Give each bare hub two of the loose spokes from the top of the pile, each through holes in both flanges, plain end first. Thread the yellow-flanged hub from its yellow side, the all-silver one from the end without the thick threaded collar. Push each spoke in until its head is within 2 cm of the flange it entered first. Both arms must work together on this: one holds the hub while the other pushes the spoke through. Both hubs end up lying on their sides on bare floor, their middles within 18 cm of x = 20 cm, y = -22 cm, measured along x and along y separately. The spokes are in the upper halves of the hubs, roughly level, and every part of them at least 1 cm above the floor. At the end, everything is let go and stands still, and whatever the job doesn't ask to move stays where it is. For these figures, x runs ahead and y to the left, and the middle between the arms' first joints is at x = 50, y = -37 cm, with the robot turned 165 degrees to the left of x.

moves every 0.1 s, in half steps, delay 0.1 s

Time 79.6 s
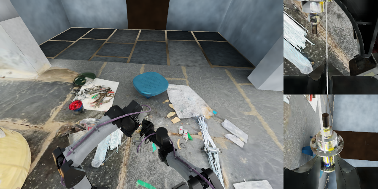C545 R495664351427511568493401509023 L479662327521595523576499435001

hold
L504500501500498500500
L506500503
L504500504
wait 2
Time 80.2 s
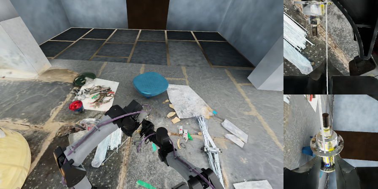C545 R495664351427511568493401509023 L480662328521595523576499435001

hold
hold
L501500501
L503500506500496500500
L503500506
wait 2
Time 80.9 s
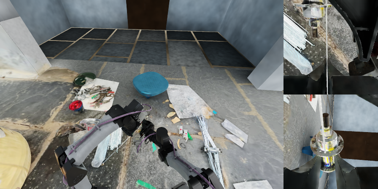C545 R495664351427511568493401509023 L480662328521595523576499435001

hold
hold
L501500501
L504500504
L503500506
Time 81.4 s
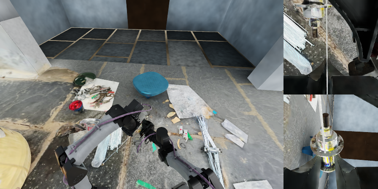C545 R495664351427511568493401509023 L481662329521595523577499436001

L501502504
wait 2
L500500503
L503502506
L503502506
